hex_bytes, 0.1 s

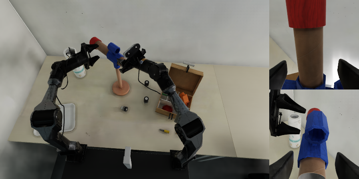R -50 604 522, -67 36 64, 67 -6 74, 59. L -210 656 598, 68 20 70, 12 -98 16, 73. Camera 1021, 1 88 48, 100 -1 0

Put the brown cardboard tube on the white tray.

8207FF81880481281966380080080080080080041C
